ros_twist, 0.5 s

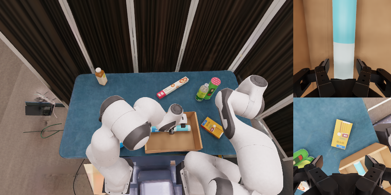R 311 -387 302, 0 0 -100, -91 41 0, 85. L 286 -92 40, 0 0 -100, -100 -8 0, 56. Camera -93 49 1205, 47 3 -88, 5 -100 -1

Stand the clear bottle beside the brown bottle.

right_twist: {linear: {x: 0.000, y: 0.000, z: 0.000}, angular: {x: 0.00, y: 0.00, z: 0.00}}
right_gripper: {position: 0.085}
left_twist: {linear: {x: 0.045, y: -0.037, z: 0.159}, angular: {x: -0.07, y: -0.01, z: -0.01}}
left_gripper: {position: 0.056}
